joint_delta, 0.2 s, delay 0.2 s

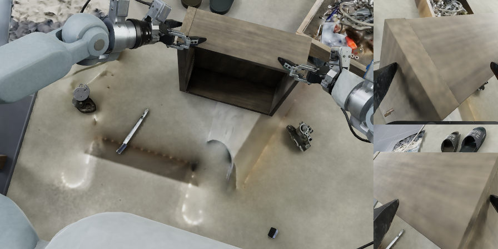R joints -16 34 -38 88 87 -20 -13, 595 -130 338, 54 68 -50, 51 -73 -45, 101. L joints 15 -32 41 -88 -89 18 13, 594 130 338, 55 -68 -49, -51 -73 45, 101. Camera 108 6 1182, 27 8 -96, 29 -96 0

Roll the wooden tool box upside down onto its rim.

R497497501512504500501500 L503502500488492500497500
